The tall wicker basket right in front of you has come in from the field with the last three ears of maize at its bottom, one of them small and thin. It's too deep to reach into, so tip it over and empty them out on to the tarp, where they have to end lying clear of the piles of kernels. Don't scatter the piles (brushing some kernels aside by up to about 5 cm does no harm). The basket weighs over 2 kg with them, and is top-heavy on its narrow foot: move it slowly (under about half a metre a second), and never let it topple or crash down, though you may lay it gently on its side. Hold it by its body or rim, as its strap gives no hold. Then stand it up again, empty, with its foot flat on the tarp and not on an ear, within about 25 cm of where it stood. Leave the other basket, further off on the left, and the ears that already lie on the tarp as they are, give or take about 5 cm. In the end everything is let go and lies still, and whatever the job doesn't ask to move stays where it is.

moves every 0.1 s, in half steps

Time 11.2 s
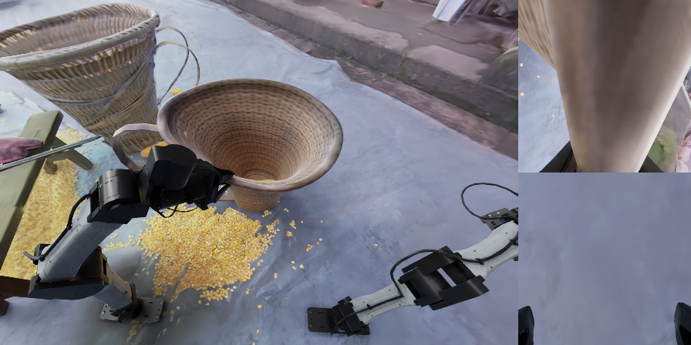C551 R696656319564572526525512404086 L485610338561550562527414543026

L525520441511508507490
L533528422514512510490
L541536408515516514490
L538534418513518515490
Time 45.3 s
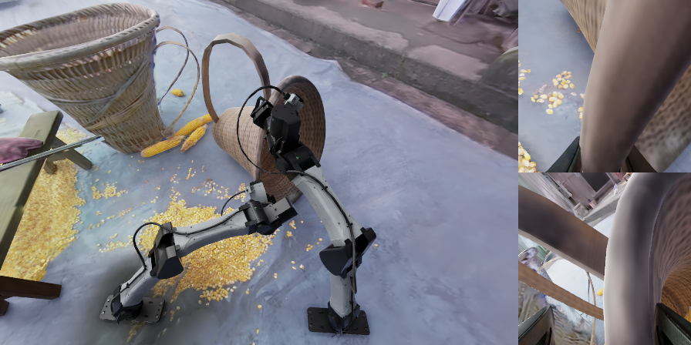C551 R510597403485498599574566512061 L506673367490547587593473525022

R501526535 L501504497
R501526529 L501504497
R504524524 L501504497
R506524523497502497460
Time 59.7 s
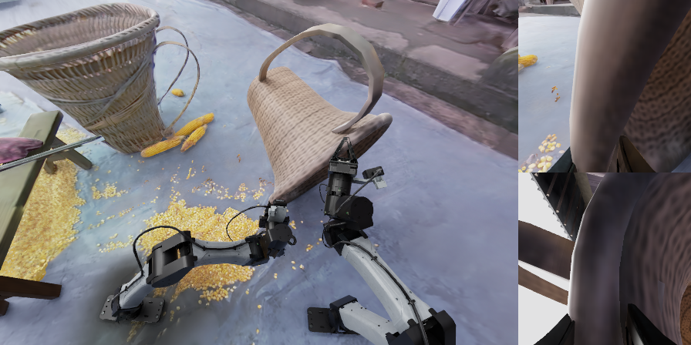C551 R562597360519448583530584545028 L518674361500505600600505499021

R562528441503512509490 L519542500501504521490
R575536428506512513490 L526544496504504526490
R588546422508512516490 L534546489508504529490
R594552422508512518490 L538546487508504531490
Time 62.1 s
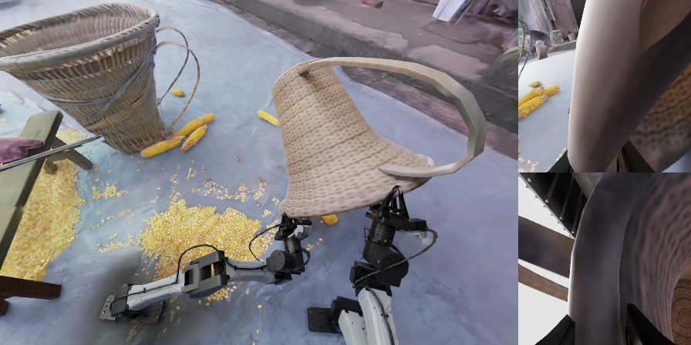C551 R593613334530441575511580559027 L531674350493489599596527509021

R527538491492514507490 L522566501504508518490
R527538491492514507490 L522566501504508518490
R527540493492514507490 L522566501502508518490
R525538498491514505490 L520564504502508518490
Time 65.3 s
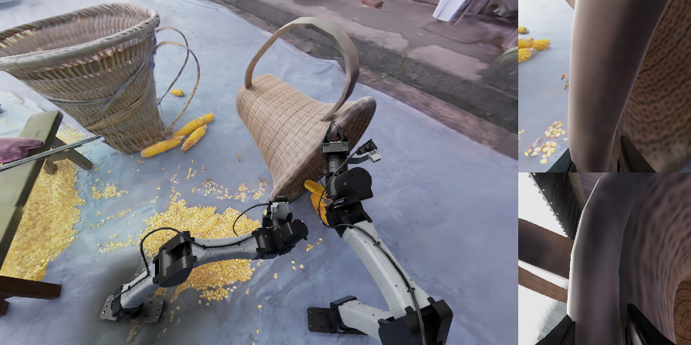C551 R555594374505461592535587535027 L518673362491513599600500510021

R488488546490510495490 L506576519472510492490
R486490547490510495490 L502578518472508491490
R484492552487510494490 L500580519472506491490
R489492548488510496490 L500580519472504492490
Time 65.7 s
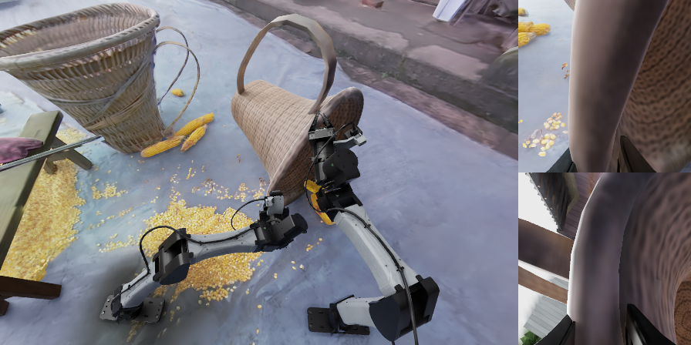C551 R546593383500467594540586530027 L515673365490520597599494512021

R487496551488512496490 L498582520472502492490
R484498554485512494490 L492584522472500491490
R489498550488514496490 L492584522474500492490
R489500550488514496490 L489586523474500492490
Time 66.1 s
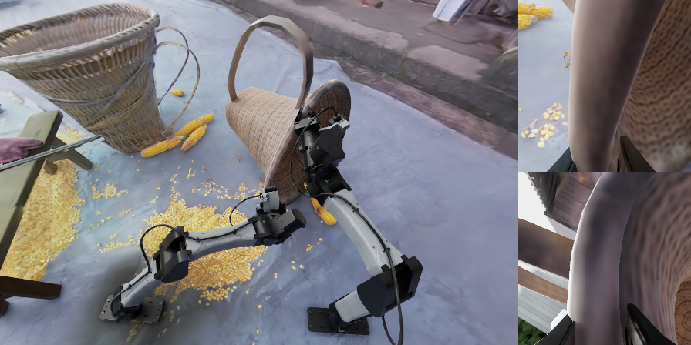C551 R537593392495474596546585526027 L513674367489526596598487515021

R491502554486516496490 L484586527473498494490
R499500549489518497490 L484586527473498496490
R503502546489520499490 L480586528472498497490
R505504547487522500490 L477586531472498497490
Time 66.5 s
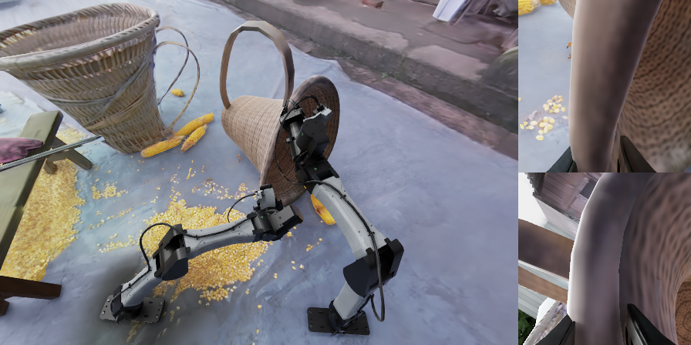C551 R527595401490481598551583522027 L511675369488532594596481519021

R511502545489522499490 L477584531472498499490
R519500538490524501490 L475584532473498501490
R535496524494526506490 L478580529474500504490
R547492516496526508490 L479578526475502506490
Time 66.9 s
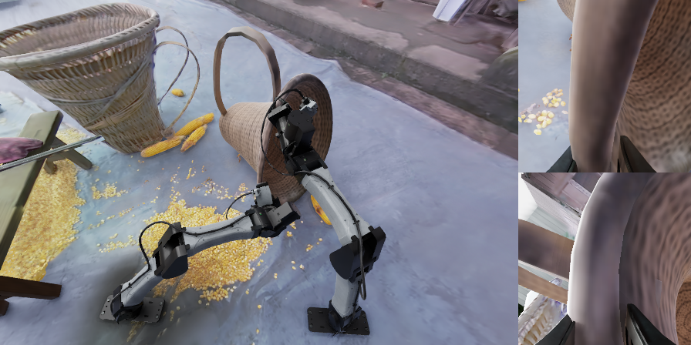C551 R520597407487486598556581519027 L509677371488535593595476521021

R548490511496526508490 L481578519475504506490
R541492514496524508490 L484580514472504505490
R537492511497524505490 L487584506470506504490
R535490509499522504490 L493584498467508503490
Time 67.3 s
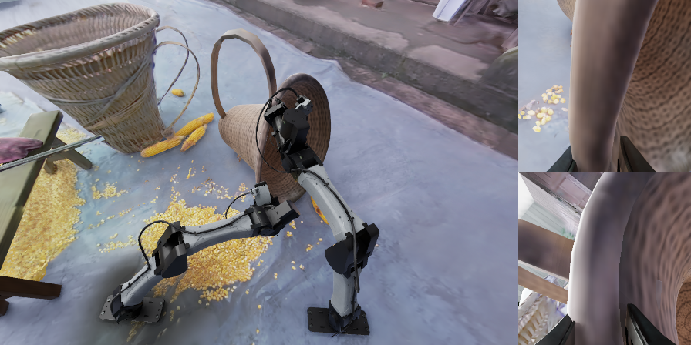C551 R517598409486488598558580518027 L509678372488537592594474522021

R536488507500522506490 L496584493465510503490
R532490508499520504490 L500586487464512499490
R530492507499520504490 L503588484464512499490
R525492504501518502490 L507590477463512498490
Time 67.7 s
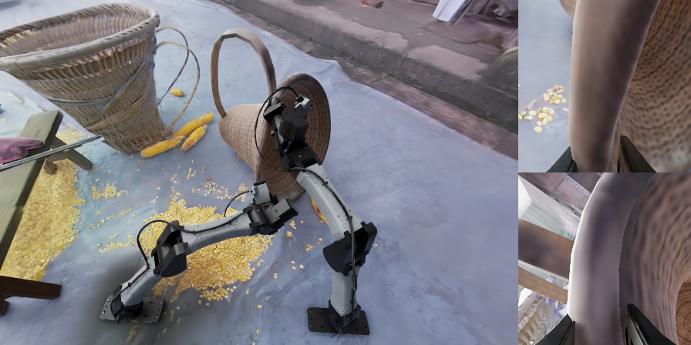C551 R517598410487489599558580517027 L508677372489539591594474523021

R522492503501516502490 L511592471463514498490
R520494502503516501490 L514594468461514496490
R520494502503514501490 L517596463461516496490
R520494504502514499490 L520594464463516496490
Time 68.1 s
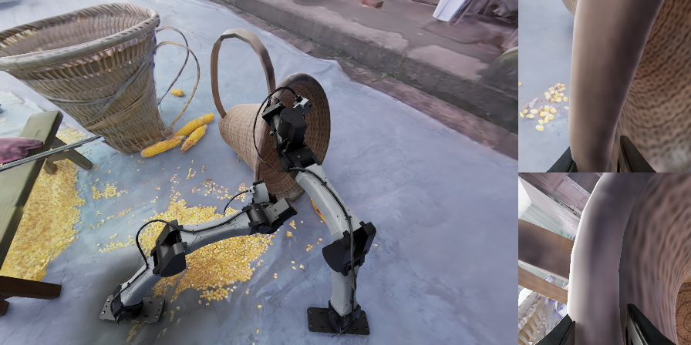C551 R516598410488488599558580517027 L507678372489540591594474523021

R522494503500514500490 L520594464463516498490
R523494505501514502490 L520594464463516498490
R524492502503514501490 L521594463463516498490
R524492502503514501490 L521592463463516498490
R525494504501514502490 L522592465465516497490
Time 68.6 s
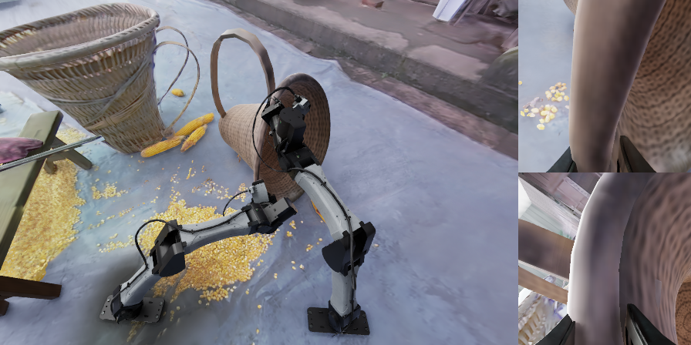C551 R516598410488488599558580516027 L507678372489541591593473524021

R525494504501514502490 L522590465466516499490
R525492504501512502490 L522590465466516499490
R527492506501512502490 L525590466466516499490
R527492504501512502490 L525590466466516499490
R515496501501508502490 L528564470473514490490
R506498498499504504490 L532536475478510480490
R501500496497502505540 L533522478483510474490
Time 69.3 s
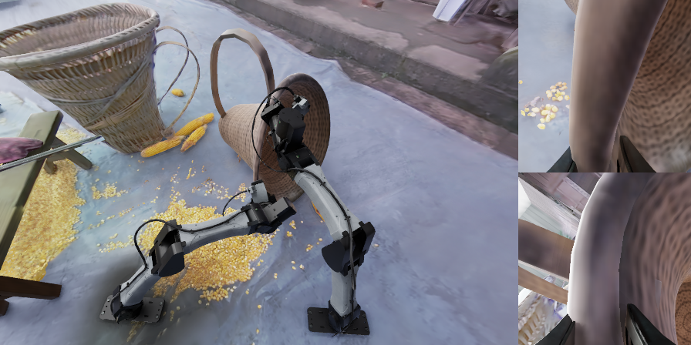C551 R515598410488488599559579516032 L506678372489541591593473524021

R494500494498500507540 L535506480485508469490
R502496487498500507536 L535508480486508471490
R512494479498502507508 L535508480484510472490
R533488461499502511500 L535508480485510473490
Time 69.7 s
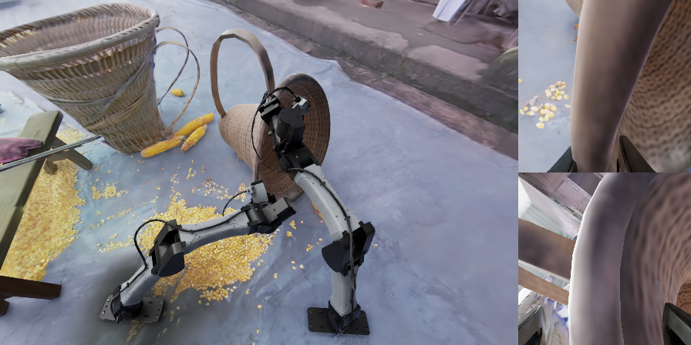C551 R515599410488489599559579516072 L506678372489541590593472524021

R556480441500504513500 L535508480485510473490
R556466439503504516500 L533508480485510473490
R573462440505504521500 L535508480485510473490
R587482452502504525500 L533508480485510475490
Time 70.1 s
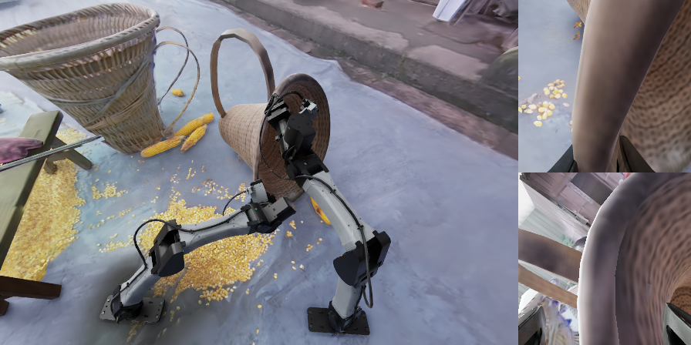C551 R522596402490486598558580517072 L506678372489542590592469525020

R598508459498502526500 L532510481485512480490
R566508470498500524500 L528508484486512484490
R554522473496496525500 L527510485487512487490
R552538474496496527500 L527510485490510491490
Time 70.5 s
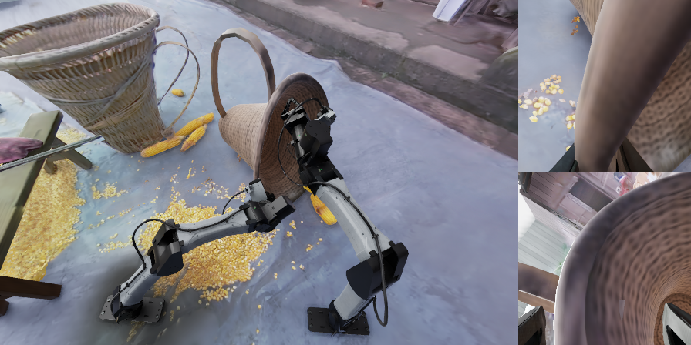C551 R534599400493485599553583516072 L507677372492544589590466525020

R568556475492496528500 L524512484491510492490
R564564476491496528500 L525512485492508494490
R553566476489496529500 L523510486492508494490
R545570477489494529500 L519510487494508496490
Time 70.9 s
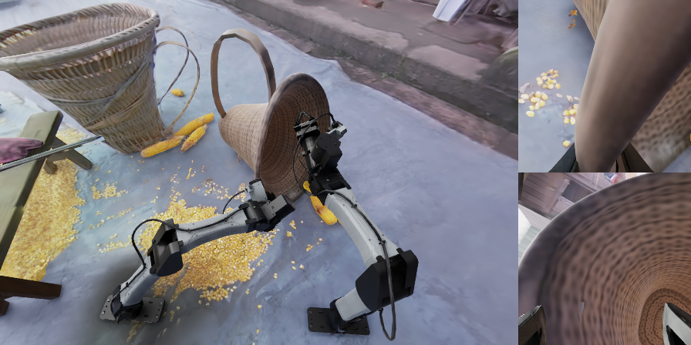C551 R543610398495489599547588512072 L507677372494546588590464525020

R539574477487494530496 L517510488497506497490
R537578477487496530500 L515510489497506499490
R532578475487496530500 L513510489
R524552477489496525500 L511508490
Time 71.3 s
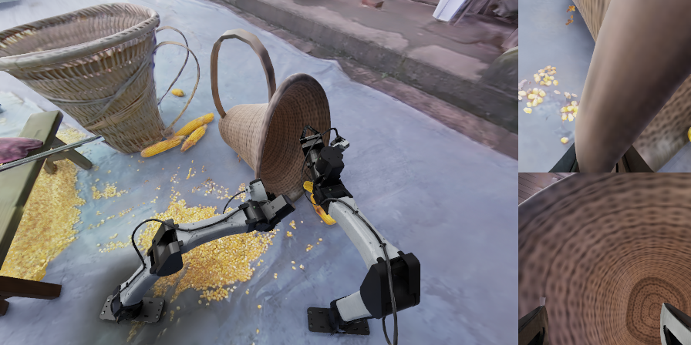C551 R548624397494495600539592507069 L508678372495547588590464524020

R521554476489498525500 L509508490
R522558471489498525500 L508506491
R525576468486498526500 L504504492
R521556476489500523500 L504502494
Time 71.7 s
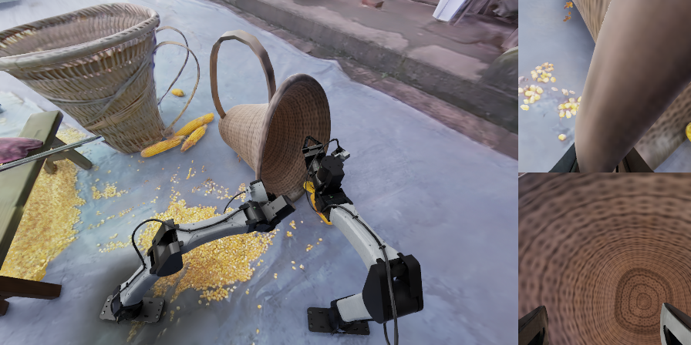C551 R551635395494501600534594501069 L509678371496548588590463524020

R516556473489500525494 L503502495
R515560470489500525494 L503502495
R520580466484500527500 L503502495
R516558473487500523500 L503502495
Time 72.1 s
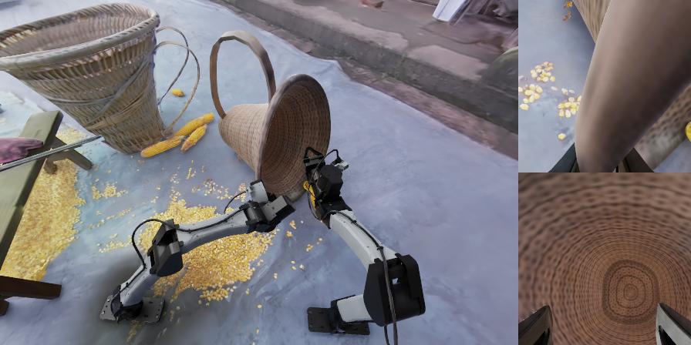C551 R553646393493507600529596495063 L509679371496548588590463524020

R514556472487500525500 L501500496
R512560466489500525500 L501500496
R514580461484502527500
R513560470487502523500
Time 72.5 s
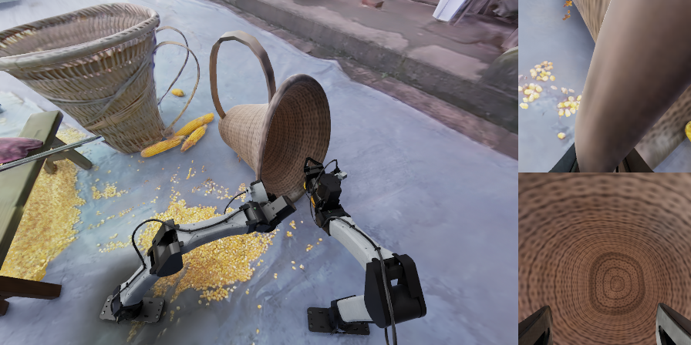C551 R553657390492513599523597489063 L509679371497548588590463524020

R513556468487502525494
R511560463487502525494
R509582457482504527500
R508558466487504523500
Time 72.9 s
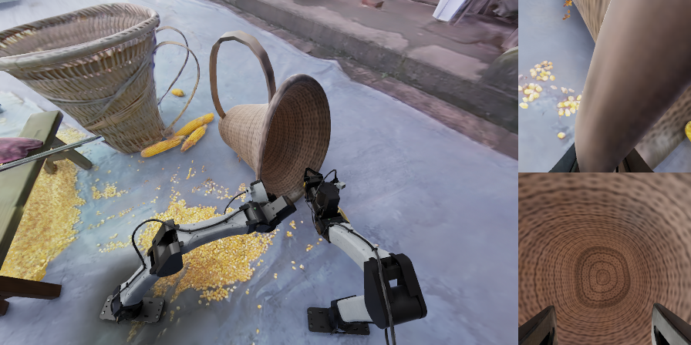C551 R554667386491519598517597483058 L509679371497548588590463524020

R505554465487504525500
R502562461486504526500
R501582453482504527500
R500558462487504523500
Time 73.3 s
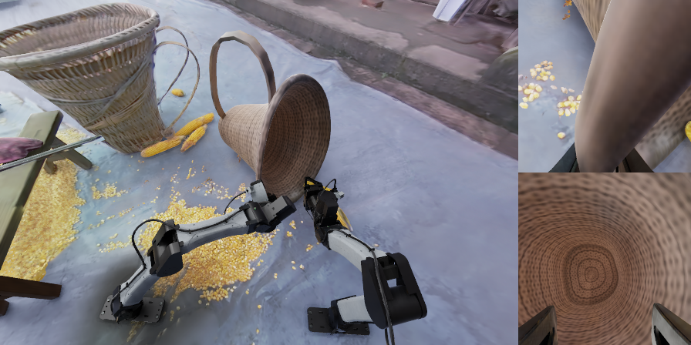C551 R555677382490524597510597477058 L509679371497548588590463524020

R497562461486504526500
R494570458484504528500
R489590449479504530500
R489572460481502525500
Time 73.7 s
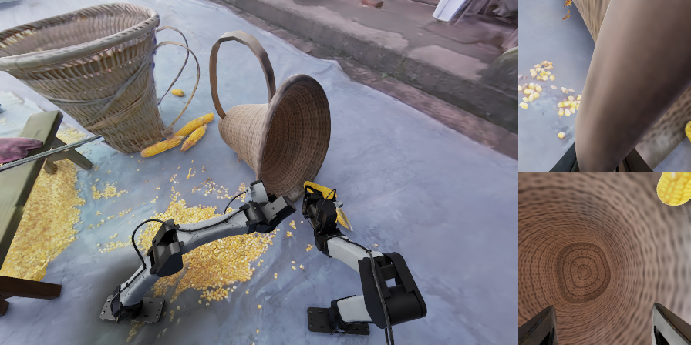C551 R554685377489527596502596473058 L509679371497548588590463524020

R483576461480502528500
R475580458479504532500
R468598449476504535500
R457596460476504542500
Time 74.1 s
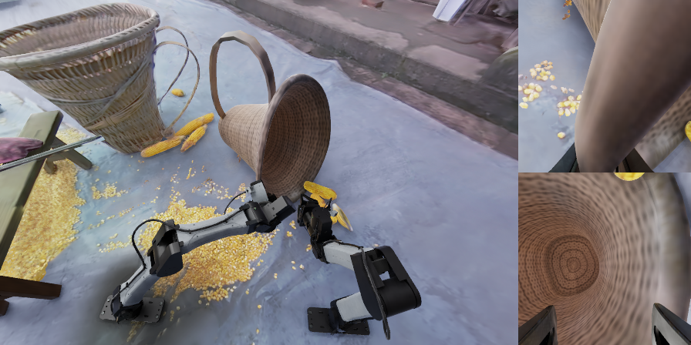C551 R549694373484531594492594468058 L509679371497548588590463524020

R451586474479506545500
R456570481482508542500
R467558490484510535500
R479544501488510527500
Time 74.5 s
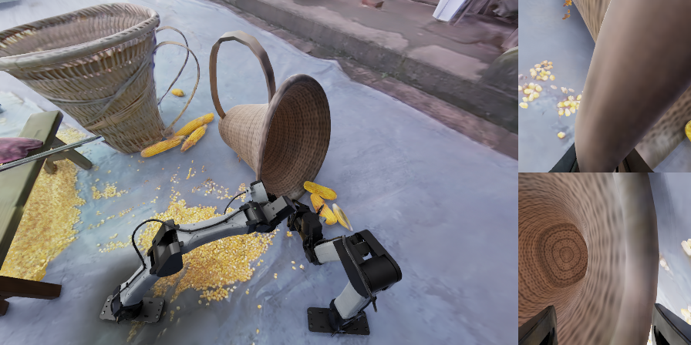C551 R541703372478532592479591463058 L509679371497548588590463524020

R484536508491510524500
R484522514494510521500
R484510516496510520500
R487506513498510518500
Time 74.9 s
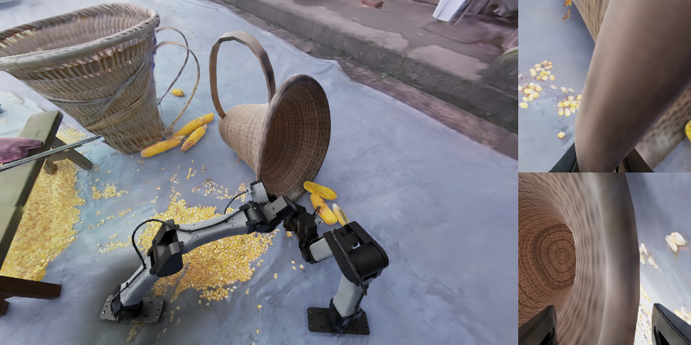C551 R538707374476532592473589462058 L509679371497548588590463524020

R494504508497508516500
R496508508496508512500
R497508509496508512500
R495512510497508511500
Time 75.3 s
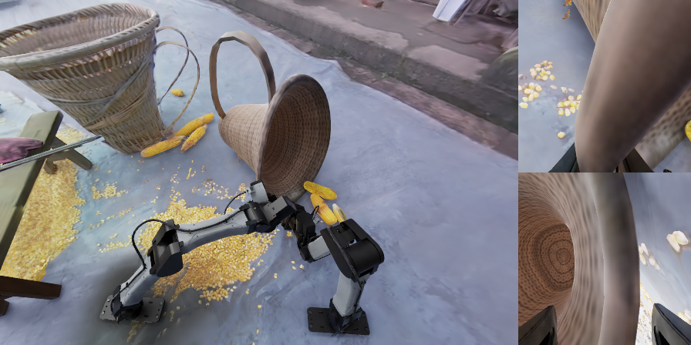C551 R537708376476531592471588463058 L509679371497548588590463524020

R496512508497508511500
R497510505495508510500
R501504502495508510500
R501500502497508509500
